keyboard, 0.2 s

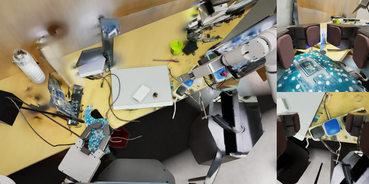R 247 1072 519, -29 93 24, 86 14 50, 101. L -168 1160 293, 46 1 89, 89 -1 -46, 13. Camera 1241, 0 93 37, 100 0 0

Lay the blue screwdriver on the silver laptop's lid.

L> d7 f1 w10 x1
